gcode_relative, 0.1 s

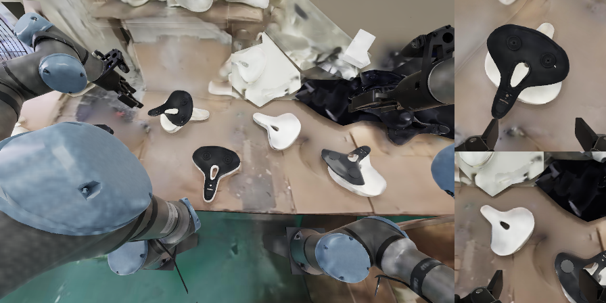R 370 -356 417, 45 1 -89, 2 -100 0, 88. L 534 401 274, 24 -27 -93, -84 -54 -6, 88. Camera 51 21 759, 46 1 -89, 3 -100 0

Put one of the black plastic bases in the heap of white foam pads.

T2 G91 G1 X12.1 Y3.3 Z-11.8 A-0.5 B-0.7 C-6.1 S87.6
